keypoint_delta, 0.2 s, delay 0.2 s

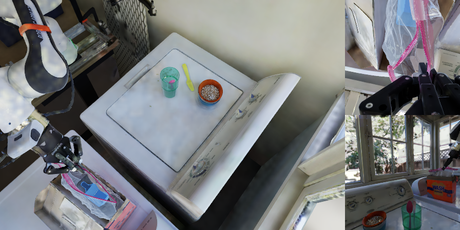R -271 702 176, 46 81 -36, 46 13 88, 2. Camera 984, 0 89 45, 100 0 0

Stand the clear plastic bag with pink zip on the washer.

R501498501502502505498500497
